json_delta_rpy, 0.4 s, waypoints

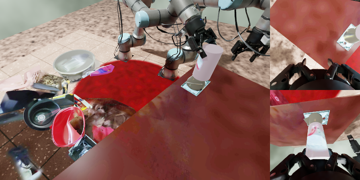R 348 484 488, 29 77 -57, -93 37 2, 84. L 151 641 391, -1 0 -100, 39 -92 -1, 87. Camera 957 468 822, -56 -35 -75, -53 85 0

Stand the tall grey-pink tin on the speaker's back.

{"right": {"position": {"x": -1.1, "y": -1.3, "z": -6.4}, "rotation": {"roll": -2.0, "pitch": 1.0, "yaw": -0.5}, "grip": 0.50}, "left": {"position": {"x": -0.1, "y": 0.1, "z": 0.0}, "grip": 1.00}}
